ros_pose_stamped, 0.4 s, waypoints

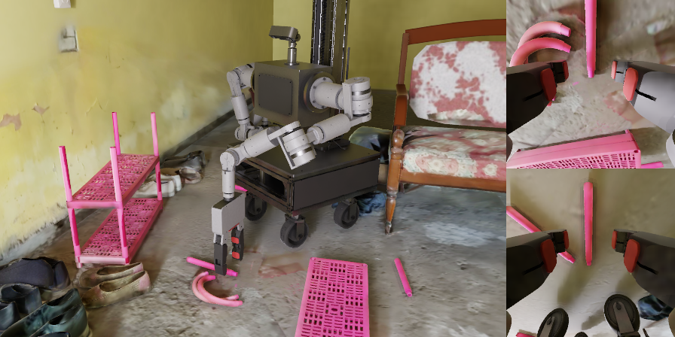R -225 -513 96, -1 1 -100, -94 34 2, 106. L 445 189 57, 0 -1 -100, -91 -42 0, 106. Camera 1239 1547 1042, -52 -78 -34, -83 56 0
right_pose: {position: {x: -0.2255, y: -0.5131, z: 0.0961}, orientation: {x: 0.573, y: -0.820, z: -0.007, w: 0.003}}
right_gripper: {position: 0.1060}
left_pose: {position: {x: 0.4450, y: 0.1888, z: 0.0568}, orientation: {x: 0.842, y: -0.540, z: 0.003, w: 0.002}}
left_gripper: {position: 0.1060}

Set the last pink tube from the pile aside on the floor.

right_pose: {position: {x: -0.2223, y: -0.5128, z: 0.0943}, orientation: {x: 0.573, y: -0.820, z: -0.006, w: -0.001}}
left_pose: {position: {x: 0.4455, y: 0.1887, z: 0.0157}, orientation: {x: 0.843, y: -0.538, z: 0.002, w: 0.003}}
left_gripper: {position: 0.1057}
